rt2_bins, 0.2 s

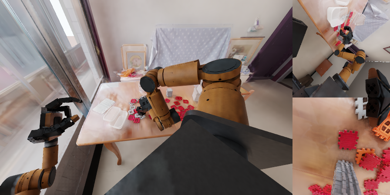R 544 -391 18, -1 -12 -99, -58 81 -10, 56, tips -94 -73 150, -111 -133 151, -83 -147 151, -38 -90 42, -19 -109 35. L 523 40 329, -39 -92 2, 92 -39 10, 69, tips -94 70 152, -117 143 154, -92 160 151, -37 91 42, -18 109 35. Base. Head -38 42. Camera 79 -39 686, 59 -46 -66, -61 -79 0

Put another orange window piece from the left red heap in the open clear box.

0 128 128 137 128 128 128 162 128 128 128 128 128 128 128 128 128 128 128 128 128 128 128 128 128 128 128 128 128 140 128 128 128 128 128 128 128 128 128 128 128 128 128 128 128 128 128 128 128 128
